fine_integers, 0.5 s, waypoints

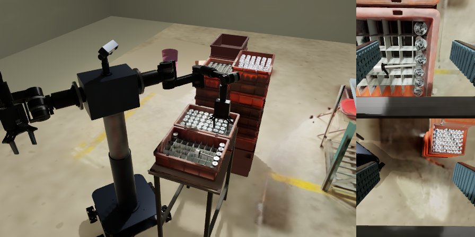R 354 -490 478, 32 2 -95, 61 -77 19, 84. L 413 590 240, 2 3 -100, 78 62 4, 83. Base. Head 45 42. Camera 1497 -352 1279, -72 41 -56, 50 87 0
35392,-48973,47796,28299,10323,4715,8440,41285,59028,24009,13580,28219,554,8257,0,0,0,7869,7345

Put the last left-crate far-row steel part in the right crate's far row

35405,-48968,47800,28301,10321,4704,8440,42233,55580,31907,13790,28215,58,8440,0,-1,-15,7865,7331
